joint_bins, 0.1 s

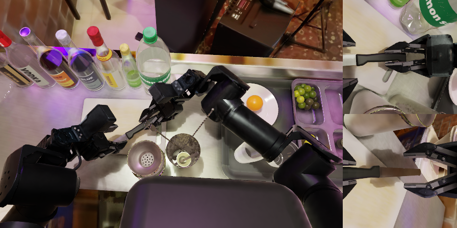R joints -37 -11 59 -74 -2 4 77, 333 123 70, -49 66 -57, 80 60 0, 22. L joints 25 37 -6 -156 -22 77 -62, 273 198 120, 33 -45 -83, -80 -60 0, 48. Camera 139 32 810, 29 2 -96, 7 -100 0

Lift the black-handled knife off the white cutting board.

125 126 131 127 125 128 126 0 128 128 128 128 128 128 128 116
